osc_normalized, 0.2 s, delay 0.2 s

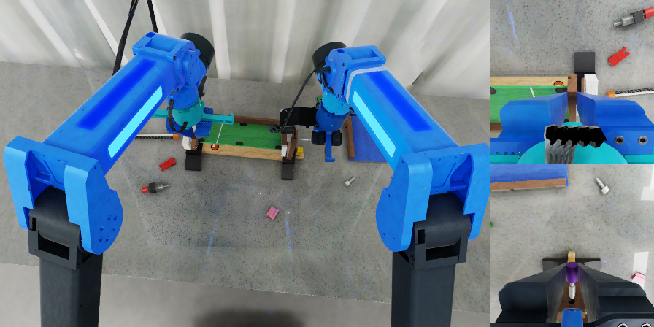R 465 -160 118, 0 -1 -100, -100 6 0, 13. L 450 119 145, 1 -1 -100, 7 100 -1, 10. Camera 138 -2 750, 38 2 -92, 4 -100 0

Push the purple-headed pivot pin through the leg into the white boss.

[0.000, 0.005, -0.006, 0.000, 0.000, 0.000, 1.00, 0.000, 0.000, 0.000, 0.000, 0.000, 0.000, 1.00]
